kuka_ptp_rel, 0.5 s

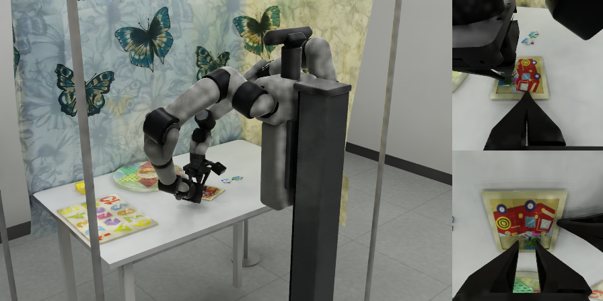R joints -68 1 -96 -73 -40 -33 -50, 340 91 17, -1 0 -100, -35 94 1, 29. L joints -23 76 -73 -111 22 -20 -14, 281 127 16, 31 -79 -53, -94 -35 -3, 0. Camera -1113 1165 818, 72 -60 -34, -64 -77 0

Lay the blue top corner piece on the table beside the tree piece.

R: PTP_REL {A1 0.01, A2 0.06, A3 -0.20, A4 0.02, A5 -0.44, A6 0.04, A7 0.51}
R: GRIP(40.9)
L: PTP_REL {A1 0.03, A2 0.01, A3 -0.02, A4 -0.03, A5 0.09, A6 0.00, A7 0.04}
